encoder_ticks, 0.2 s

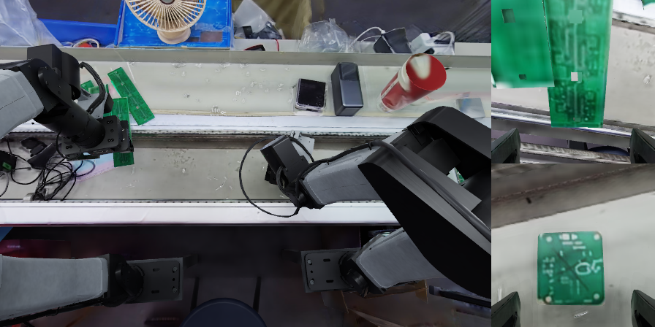R joints 33 103 24 9 20 45, 249 -138 47, 45 -12 -89, -26 -97 0, 75. L joints 10 95 58 -52 0 2, 274 278 162, 2 0 -100, 15 -99 1, 72. Camera 65 10 684, 30 -5 -95, -5 -100 3
2422,3225,2316,2153,2280,2556,75,2158,3124,2707,1454,2051,2066,72

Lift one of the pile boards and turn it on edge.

2422,3225,2317,2154,2278,2554,75,2158,3124,2707,1454,2051,2066,71
